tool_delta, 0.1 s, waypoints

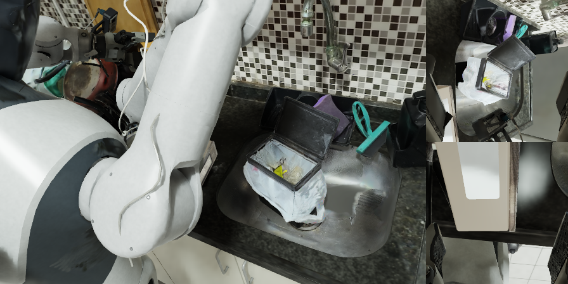R -214 629 587, 3 100 9, 92 1 -38, 90. L -258 410 819, 84 44 31, 52 -80 -29, 89. Camera 731, -15 68 72, 98 21 0

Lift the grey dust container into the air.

R502501501499501500501 L498500501500499501499
